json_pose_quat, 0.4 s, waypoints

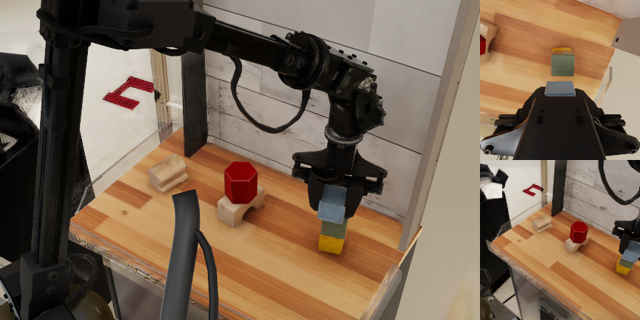R 307 -120 103, 1 1 -100, 27 -96 -1, 29. Camera -167 -293 585, 64 40 -65, 53 -85 0
{"arm": {"position": [0.307, -0.120, 0.103], "rotation": [0.004, -0.991, -0.134, -0.006], "gripper": 0.029}}

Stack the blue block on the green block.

{"arm": {"position": [0.334, -0.117, 0.093], "rotation": [0.001, -0.991, -0.134, -0.002], "gripper": 0.019}}
